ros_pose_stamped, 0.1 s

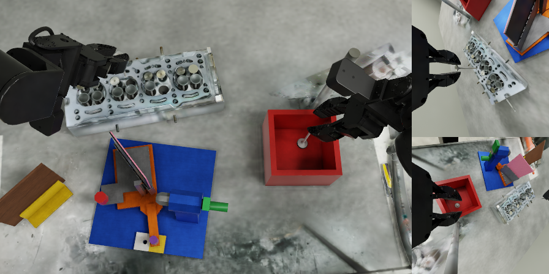R 449 -246 148, 23 41 -88, 88 -47 1, 33. L 611 158 204, 51 -36 -78, 59 81 1, 22. Camera 156 16 993, 32 -3 -95, -9 -100 0
right_pose: {position: {x: 0.4490, y: -0.2464, z: 0.1479}, orientation: {x: -0.832, y: -0.499, z: -0.210, w: 0.120}}
right_gripper: {position: 0.0330}
left_pose: {position: {x: 0.6108, y: 0.1584, z: 0.2041}, orientation: {x: 0.293, y: 0.897, z: -0.100, w: 0.315}}
left_gripper: {position: 0.0220}

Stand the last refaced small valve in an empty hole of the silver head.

right_pose: {position: {x: 0.4488, y: -0.2463, z: 0.1479}, orientation: {x: -0.832, y: -0.500, z: -0.210, w: 0.121}}
right_gripper: {position: 0.0335}
left_pose: {position: {x: 0.6119, y: 0.1562, z: 0.1925}, orientation: {x: 0.296, y: 0.896, z: -0.101, w: 0.316}}
left_gripper: {position: 0.0000}
